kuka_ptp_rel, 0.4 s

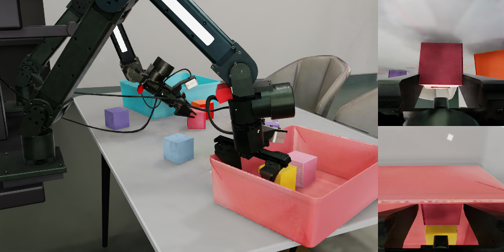R joints -29 124 82 -37 -11 -47, 390 -441 56, 23 9 -97, -32 95 1, 73. L joints -15 132 63 33 3 5, 508 97 46, 75 -29 -59, 36 93 0, 49. Camera -32 -1060 415, 39 87 -31, 91 -41 0

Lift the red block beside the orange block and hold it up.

R: PTP_REL {A1 0.06, A2 -0.56, A3 0.11, A4 -0.61, A5 0.00, A6 0.07}
R: GRIP(74.0)
L: PTP_REL {A1 -0.59, A2 -1.70, A3 0.04, A4 -1.81, A5 -0.74, A6 -0.60}
L: GRIP(5.8)
